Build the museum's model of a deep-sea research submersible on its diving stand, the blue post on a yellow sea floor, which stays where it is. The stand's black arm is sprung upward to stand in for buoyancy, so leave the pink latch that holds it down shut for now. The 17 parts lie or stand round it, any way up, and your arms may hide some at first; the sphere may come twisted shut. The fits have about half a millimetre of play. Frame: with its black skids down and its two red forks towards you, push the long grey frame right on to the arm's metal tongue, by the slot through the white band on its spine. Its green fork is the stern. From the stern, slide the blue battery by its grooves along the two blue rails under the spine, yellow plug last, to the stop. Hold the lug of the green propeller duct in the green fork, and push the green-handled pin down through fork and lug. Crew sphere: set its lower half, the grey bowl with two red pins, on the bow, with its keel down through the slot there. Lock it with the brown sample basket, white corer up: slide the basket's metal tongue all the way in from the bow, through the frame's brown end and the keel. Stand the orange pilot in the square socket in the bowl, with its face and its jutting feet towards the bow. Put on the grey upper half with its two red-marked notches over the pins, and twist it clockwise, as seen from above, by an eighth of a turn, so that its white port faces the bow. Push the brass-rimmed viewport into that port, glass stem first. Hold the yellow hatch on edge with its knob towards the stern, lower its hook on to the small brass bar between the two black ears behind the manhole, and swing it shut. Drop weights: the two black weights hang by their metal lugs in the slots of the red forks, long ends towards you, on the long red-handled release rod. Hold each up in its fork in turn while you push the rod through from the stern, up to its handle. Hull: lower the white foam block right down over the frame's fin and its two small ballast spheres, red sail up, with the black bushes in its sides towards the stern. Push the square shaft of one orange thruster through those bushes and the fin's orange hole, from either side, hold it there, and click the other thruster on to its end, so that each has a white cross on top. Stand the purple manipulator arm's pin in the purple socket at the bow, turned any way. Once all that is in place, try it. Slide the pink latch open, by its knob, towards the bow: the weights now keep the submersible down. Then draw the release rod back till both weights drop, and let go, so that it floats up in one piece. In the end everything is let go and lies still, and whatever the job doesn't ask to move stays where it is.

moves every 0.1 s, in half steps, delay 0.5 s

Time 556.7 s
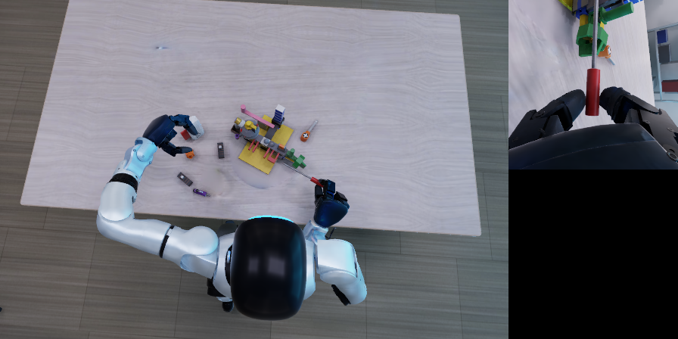C577 R551726293492553584525419553013e561702223 L456699320573566486527491596035e429658263

R502536504465500520490
R500540502463502522490
R500528502475500515490
R498522504479500513490
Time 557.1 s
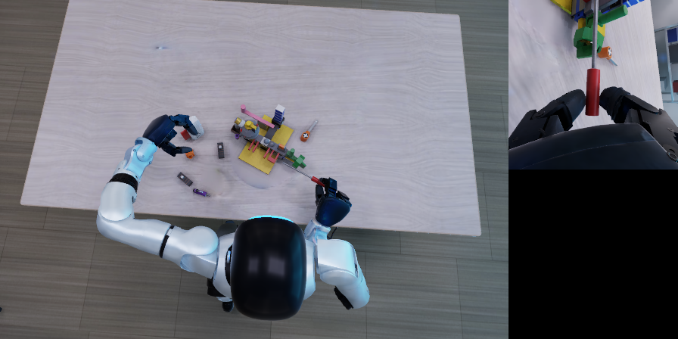C577 R551724293488562578530427562013e562701221 L456699320573566486527491596035e429658263

R496522504481500513490
R496520506481502513490
R498514504486502509490
R494506506492502506490
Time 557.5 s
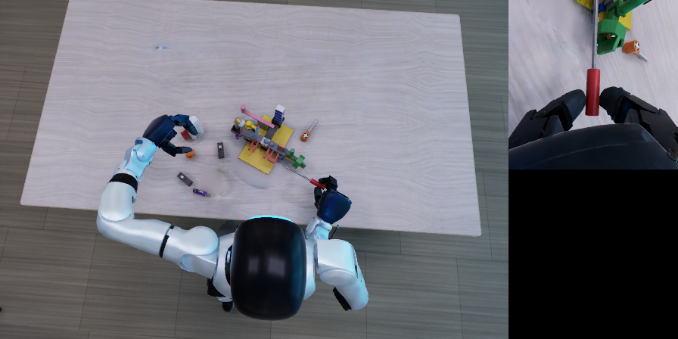C577 R551730293481575564537445575013e561701221 L456699320573566486527491596035e429658263

R488502509
R483500511
R481500511
R486500509
